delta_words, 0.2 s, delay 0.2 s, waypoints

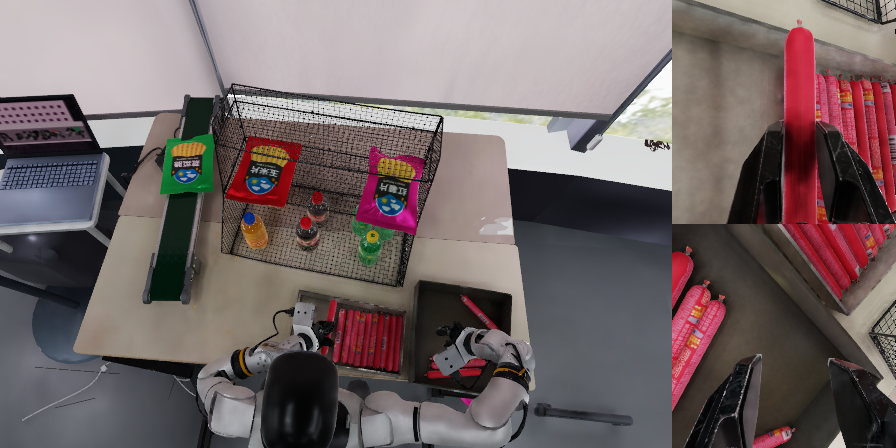R 265 1001 186, -35 90 27, -51 -43 74, 36. L -9 1053 232, 51 66 56, 85 -49 -20, 15. Camera 1113, 1 90 44, 100 -1 0

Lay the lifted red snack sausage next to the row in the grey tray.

R right 50 down 20 near 35 tipnear 6 cw 14 tipright 1 open 1 L left 2 down 24 near 4 tipnear 3 ccw 2 tipleft 6 close 8
